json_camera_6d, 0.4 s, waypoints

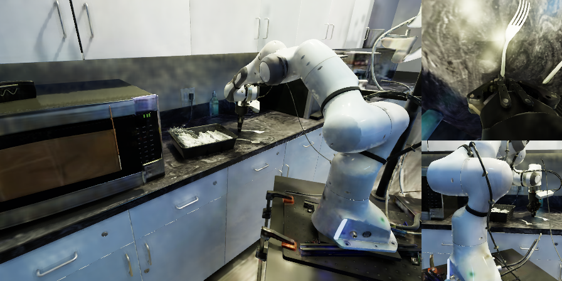R 178 -67 1355, -3 86 50, -18 49 -85, 10. Camera 511, 0 -91 -41
{"arm": {"position": [0.178, -0.067, 1.355], "rotation": [0.983, 0.113, -0.142, -0.179, 0.490, -0.853], "gripper": 0.010}}

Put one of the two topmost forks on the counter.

{"arm": {"position": [0.172, -0.069, 1.359], "rotation": [0.987, 0.118, -0.104, -0.150, 0.504, -0.850], "gripper": 0.025}}
